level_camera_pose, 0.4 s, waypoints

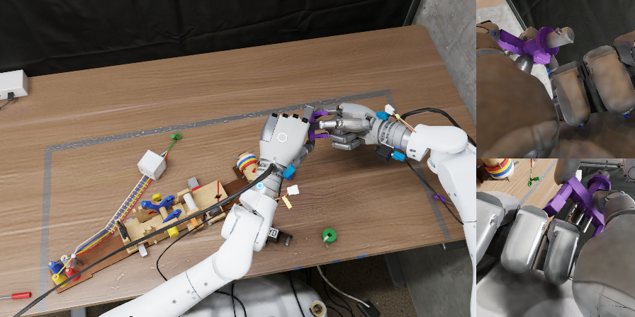R 160 849 533, -96 9 -26, 11 -72 -68, 10, tips -57 -153 229, -55 -171 229, -30 -145 134, -9 -147 131, 10 -153 122. L 154 855 530, 29 70 66, -7 -67 74, 58, tips -68 135 226, -68 206 227, -30 153 127, -9 155 123, 10 161 115. Camera 1131, 0 88 47, 100 0 0
R540712383404509474511428432010t500500500i500500500m500500500r500500500l500500500 L539714383529570566493433574058t500500500i500500500m500500500r500500500l500500500

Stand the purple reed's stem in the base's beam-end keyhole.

R540712383404509474511428432000 L538713382529569566492433574078t496491500i497508499
